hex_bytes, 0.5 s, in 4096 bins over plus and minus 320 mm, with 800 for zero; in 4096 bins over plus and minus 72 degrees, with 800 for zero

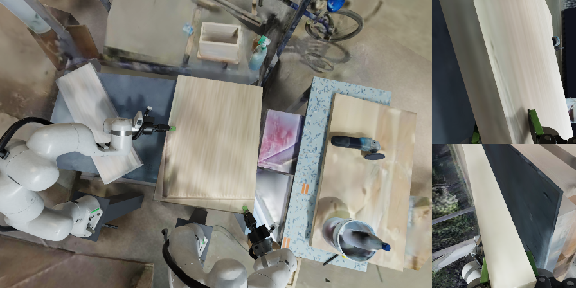R 146 1163 -177, -38 28 88, -5 95 -32, 36. L -244 1220 252, 91 41 3, 41 -91 -5, 48. Camera 1287, 0 99 14, 100 0 0

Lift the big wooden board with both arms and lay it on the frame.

80487681082B7F8800FF58037FF7FB800800800E5A
